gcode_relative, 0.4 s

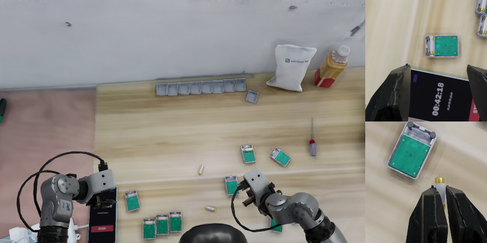R 232 -142 43, 43 25 -87, 49 -87 -1, 7. L 236 245 106, 10 -55 -83, -98 -21 2, 50. Camera 40 53 1021, 40 -1 -92, -5 -100 -1

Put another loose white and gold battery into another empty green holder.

T1 G91 G1 X-54.6 Y-94.2 Z-0.6 A0.8 B0.1 C-0.5 S0.0
T2 G91 G1 X0.1 Y-0.4 Z0.0 A0.1 B0.0 C0.1 S49.8
